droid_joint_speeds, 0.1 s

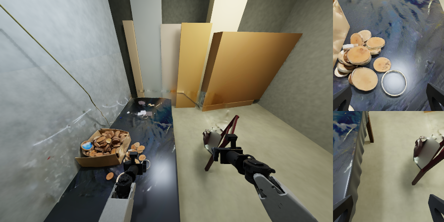R joints 13 -35 5 142 -74 -54 -59, 450 -242 374, 79 0 -61, -1 -100 0, 89. L joints -24 7 2 -123 10 45 -5, 470 257 202, 82 2 -57, 2 -100 -1, 89. Torso joints -93. Base. Camera 152 61 854, 81 0 -58, 0 -100 0

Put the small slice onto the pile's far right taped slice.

[0.00, 0.00, 0.00, 0.00, 0.00, 0.00, 0.00, 0.01, -0.08, 0.16, 0.11, -0.04, 0.28, 0.02, 0.16, 0.01, 0.000, 0.000, 0.000, 0.00]
